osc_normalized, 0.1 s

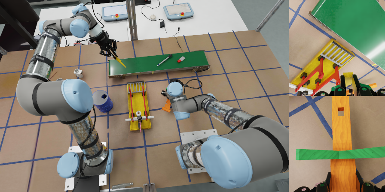R 367 -227 67, 24 -14 -96, -51 -86 0, 38. L 618 124 271, -25 -38 -89, 70 -70 11, 15. Camera -36 -11 1019, 42 -3 -91, -11 -99 -2

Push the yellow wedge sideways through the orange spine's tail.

[0.000, 0.000, 0.000, 0.000, 0.000, 0.000, 1.00, -0.030, -0.116, -0.087, -0.022, 0.020, 0.030, 0.99]
